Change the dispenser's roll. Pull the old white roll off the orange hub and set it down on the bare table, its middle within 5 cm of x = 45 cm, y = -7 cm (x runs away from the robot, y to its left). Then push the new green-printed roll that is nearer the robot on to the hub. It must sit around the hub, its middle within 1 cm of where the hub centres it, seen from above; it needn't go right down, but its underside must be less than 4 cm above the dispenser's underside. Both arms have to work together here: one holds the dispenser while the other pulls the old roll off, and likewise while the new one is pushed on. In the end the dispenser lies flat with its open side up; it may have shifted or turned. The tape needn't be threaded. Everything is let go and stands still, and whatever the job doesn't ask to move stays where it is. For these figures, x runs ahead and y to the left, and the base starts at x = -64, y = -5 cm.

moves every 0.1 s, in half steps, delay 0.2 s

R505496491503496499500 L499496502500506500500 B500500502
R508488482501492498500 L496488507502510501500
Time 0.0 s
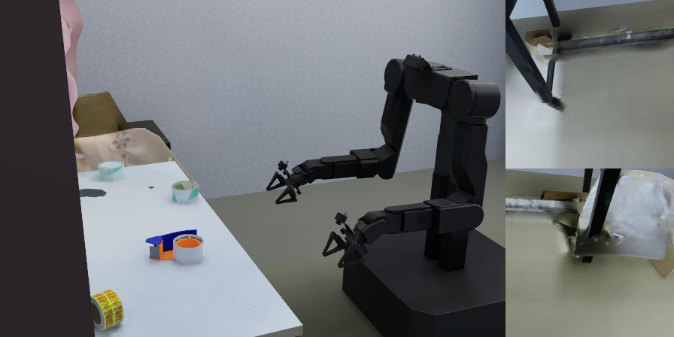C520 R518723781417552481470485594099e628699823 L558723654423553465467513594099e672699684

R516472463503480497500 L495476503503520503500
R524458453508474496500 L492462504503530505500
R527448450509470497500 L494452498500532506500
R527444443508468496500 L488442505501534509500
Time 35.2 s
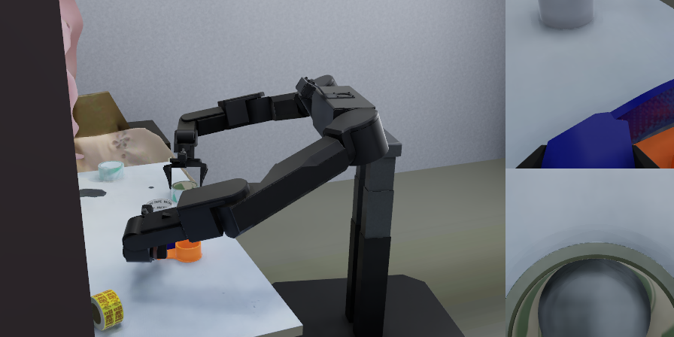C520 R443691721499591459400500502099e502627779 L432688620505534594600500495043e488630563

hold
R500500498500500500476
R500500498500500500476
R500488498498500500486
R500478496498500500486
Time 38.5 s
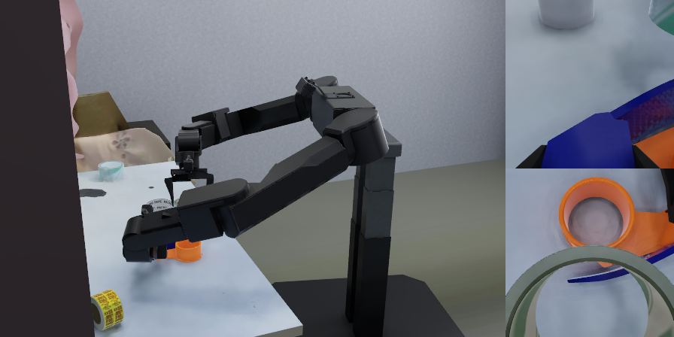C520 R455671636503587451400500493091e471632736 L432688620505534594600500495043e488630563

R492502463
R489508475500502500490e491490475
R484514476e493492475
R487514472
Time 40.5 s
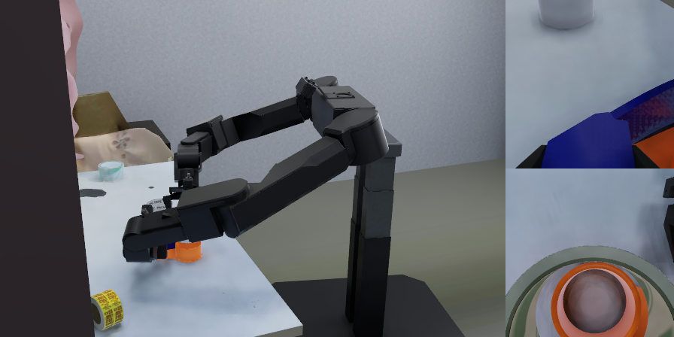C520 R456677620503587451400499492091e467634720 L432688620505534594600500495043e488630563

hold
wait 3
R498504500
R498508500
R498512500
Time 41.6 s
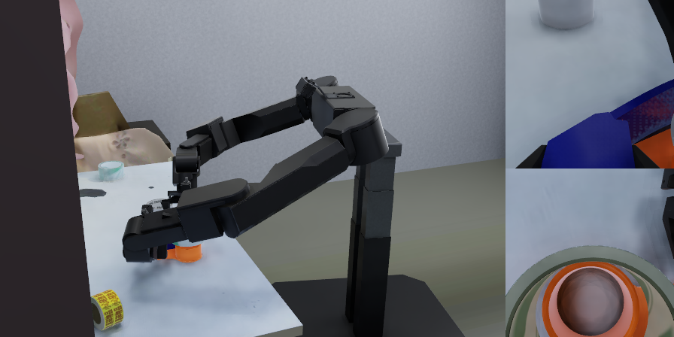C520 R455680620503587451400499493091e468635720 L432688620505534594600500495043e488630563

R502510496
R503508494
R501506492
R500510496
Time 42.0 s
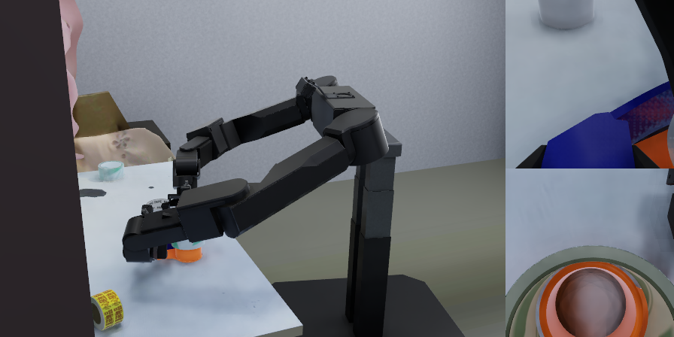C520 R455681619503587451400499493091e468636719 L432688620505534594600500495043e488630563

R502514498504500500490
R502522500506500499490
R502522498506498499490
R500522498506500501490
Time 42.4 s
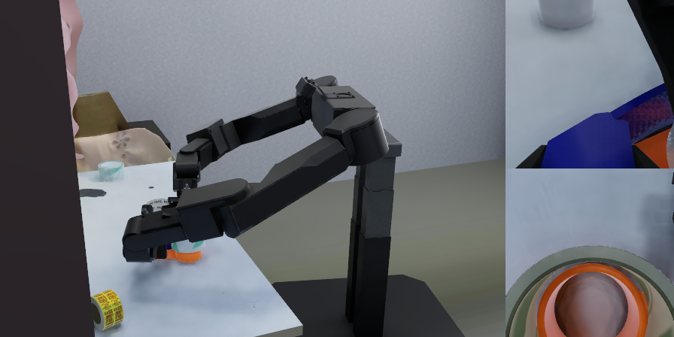C520 R455684618503588452400499493091e468637718 L432688620505534594600500495043e488630563

R500518500
R502514498504500498490
R500516500
R500516498504500500490
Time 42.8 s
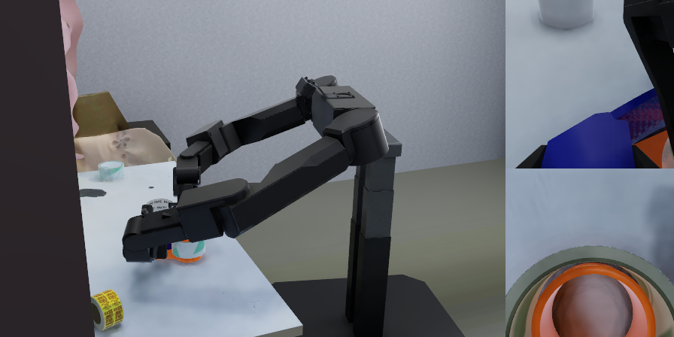C520 R455687618503589455400499493091e468638716 L432688620505534594600500495043e488630563

R502516500
R502508500
hold
hold
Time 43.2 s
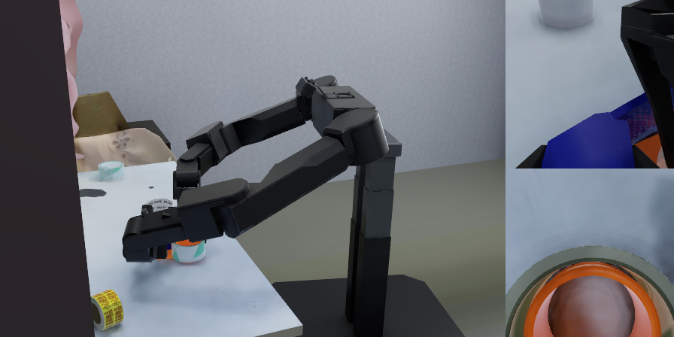C520 R455689618502590457400499493091e468638715 L432688620505534594600500495043e488630563

R502504500
R502504500
R502504500
R502504500
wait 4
R502502500502500500514
R502502500502500500511
R500502500500500500509
R494494501
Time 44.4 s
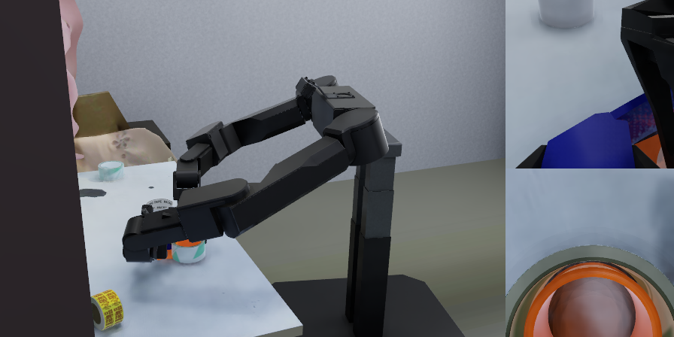C520 R456690618503591458400500492098e468638715 L432688620505534594600500495043e488630563

R494494503
R494494501
R494494501
R494494501
R496496502
R497486508 L500502500500500498522
R497474512 L500502500500500500522
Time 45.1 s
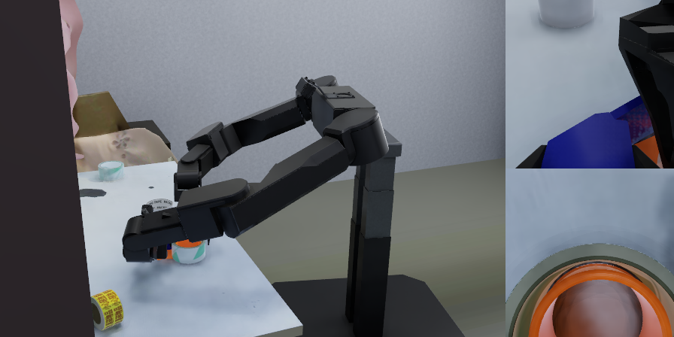C520 R456690618503590457400500493099e468638715 L432688620505534594600500495043e488630563

R496454518 L498502498498500500517
R497440528
R494432542
R497434548 L499502494
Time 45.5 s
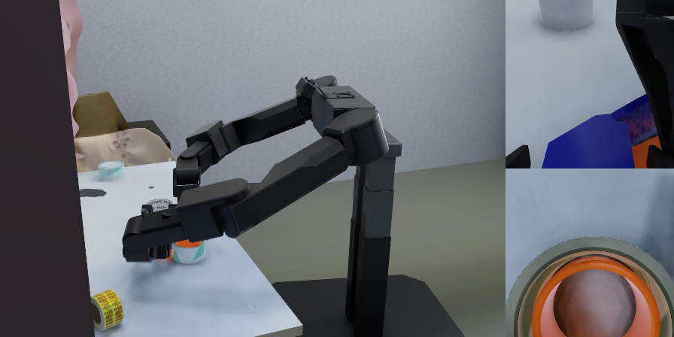C520 R455684620503591458400500494099e467636718 L432688620505534594600500495063e488630563

R499444546 L498502496
R502452540 L498496486
R504456537 L497490475e496478496
R504470523e499464524 L495482457e499468492
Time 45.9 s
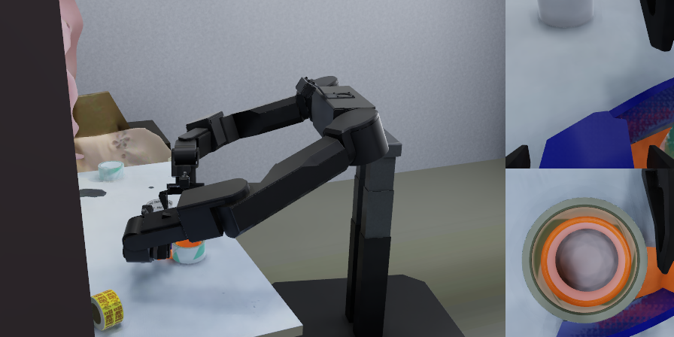C520 R453674629502591458400500494099e467630725 L432688620506534594600499494063e487629563

R501484512e497466512 L492478441
R503496508 L492478427496494502500
R507502507 L489482432498492500500
R507502507 L494486443
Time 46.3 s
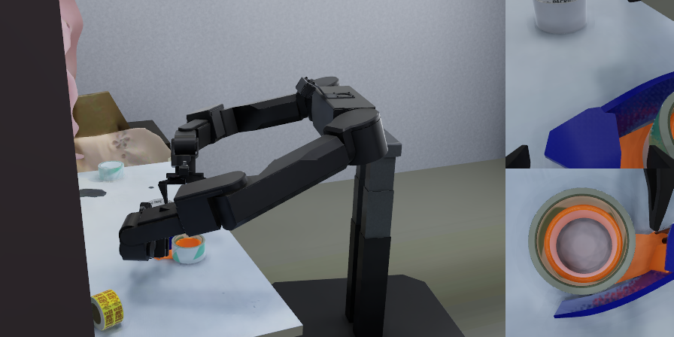C520 R453670631501590457400499494099e467626728 L432683613507534594600500492063e487624563

R507500507 L492490459
R506500505e498482504 L494490465
Re498480502 L494492465
R498498504 L495494467
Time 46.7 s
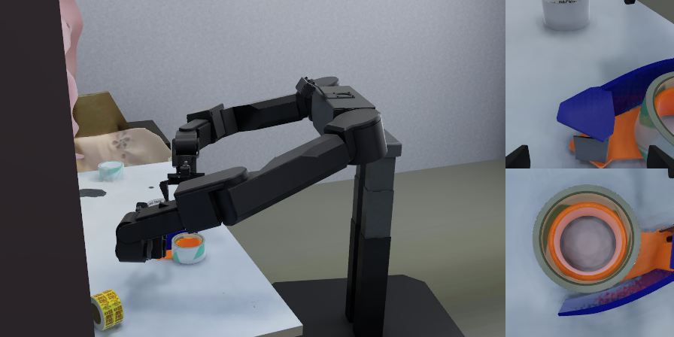C520 R454671631503590457400500494099e467625729 L432680606507533594600499493063e487621561

L495496469
L495496469
L495496471
L495494471
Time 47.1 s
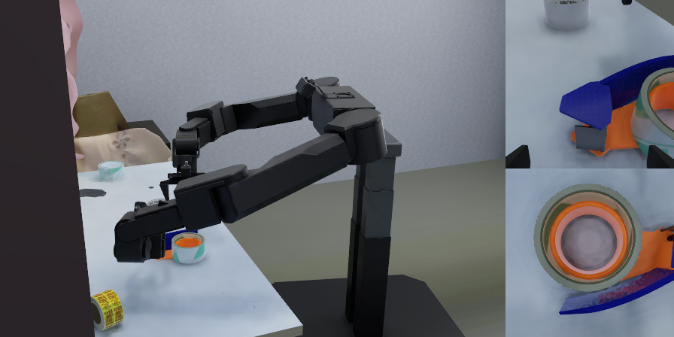C520 R454670632502591458400499493099e467623729 L431678603507533594600499493063e487619561

L495496475e498486502
L494500479e498488502
L496502483
L497502490
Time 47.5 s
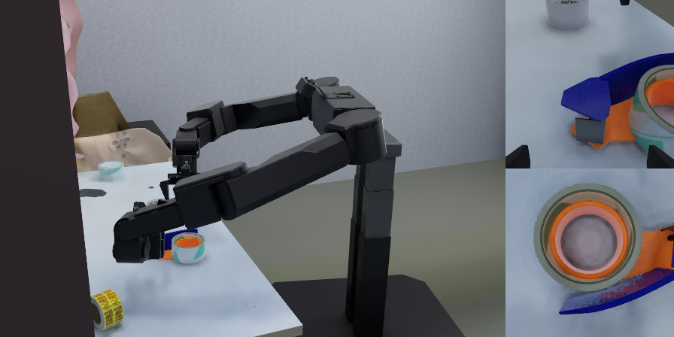C520 R454671632502591458400499493099e467623729 L431678601507533594600499493063e487618561

L497502490
L497500492
L497502492
L499502492
L501502494
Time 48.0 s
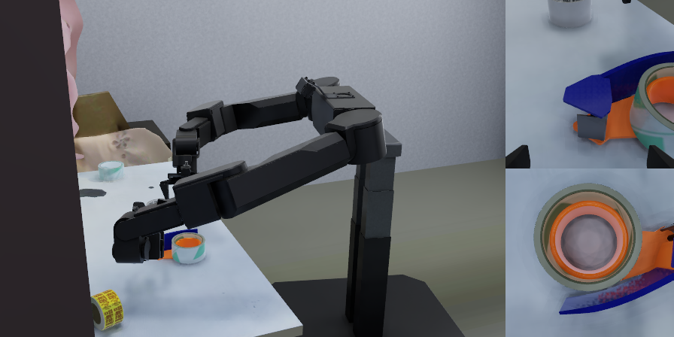C520 R454670632502591458400499493099e467623729 L431678600506534594600499494063e487617561

hold
hold
hold
hold
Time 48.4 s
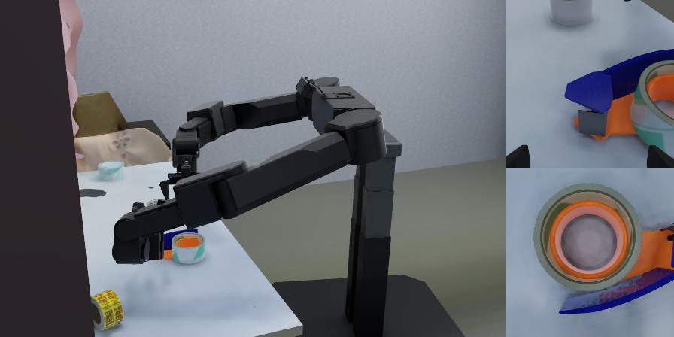C520 R454670632502591458400499493099e467623729 L431678599505534594600499495063e487617561

hold
hold
hold
hold
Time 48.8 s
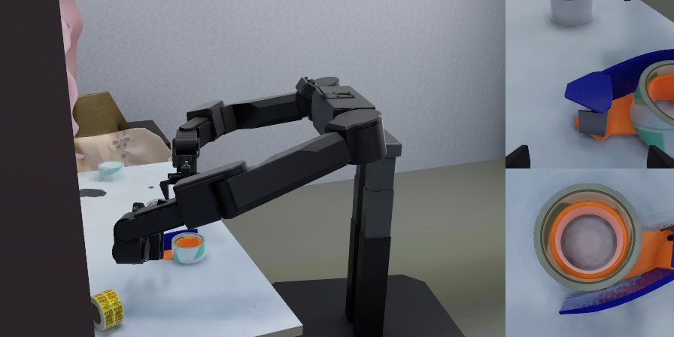C520 R454670632502591458400499493099e467623729 L431678599505534594600499495063e487617561

hold
hold
hold
hold
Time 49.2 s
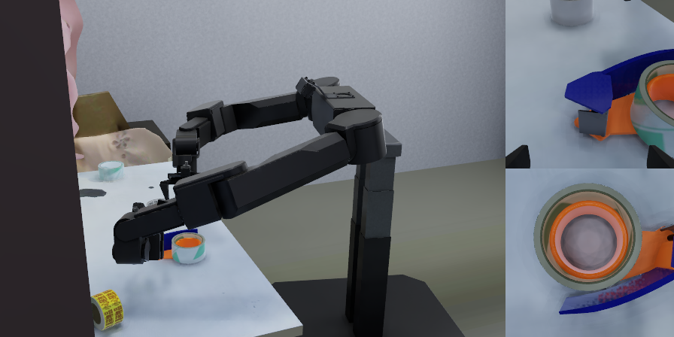C520 R454670632502591458400499493099e467623729 L431678599505534594600499495063e487617561

hold
hold
hold
hold
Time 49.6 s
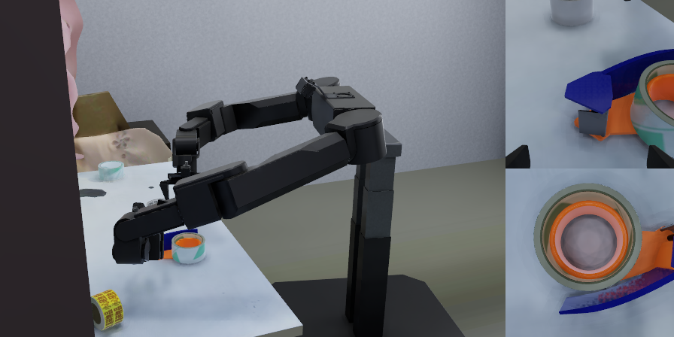C520 R454670632502591458400499493099e467623729 L431678599505534594600499495063e487617561

done
